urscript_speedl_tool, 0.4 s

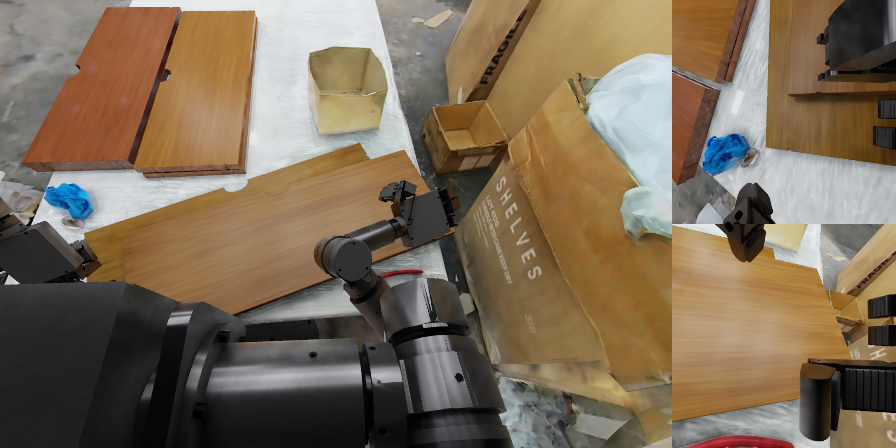R 196 599 357, -20 77 61, -95 -30 7, 124, tips -60 -28 152, -102 -169 146, -78 -190 142, -6 -90 64. L -599 619 219, -47 66 58, 65 71 -28, 129, tips -62 47 147, -95 192 126, -74 219 119, -11 105 33. Camera 758, 2 90 44, 100 -2 0

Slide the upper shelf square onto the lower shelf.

speedl(in_tool([-0.001, -0.038, 0.020, 0.06, 0.21, 0.01]), a=5) # right
rq_move(0) # right
set_thumb([0.000, 0.000, 0.000]) # right
set_index([0.000, 0.000, 0.000]) # right
set_middle([0.000, 0.000, 0.000]) # right
set_ring([0.000, 0.000, 0.000]) # right
speedl(in_tool([0.000, 0.000, 0.000, 0.00, 0.00, 0.00]), a=5) # left
rq_move(0) # left
set_thumb([0.000, 0.000, 0.000]) # left
set_index([0.000, 0.000, 0.000]) # left
set_middle([0.000, 0.000, 0.000]) # left
set_ring([0.000, 0.000, 0.000]) # left
